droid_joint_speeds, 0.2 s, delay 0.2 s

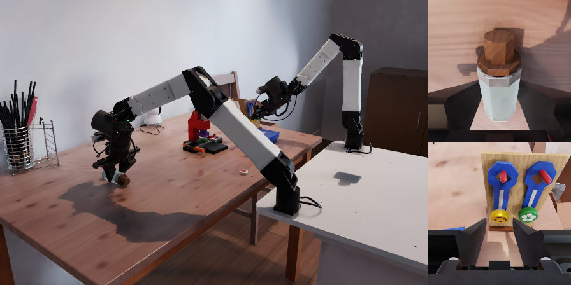R joints 8 96 43 13 14 8, 424 -277 75, 77 -11 -63, -13 -99 1, 39. L joints 15 138 114 -46 7 17, 523 432 17, 33 -2 -94, 4 100 -1, 37. Camera -343 1109 502, 55 -77 -33, -81 -58 1

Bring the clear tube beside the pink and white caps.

[0.00, 0.00, 0.00, 0.00, 0.00, 0.00, 0.56, 0.00, 0.00, 0.01, -0.02, 0.02, 0.04, 1.00]
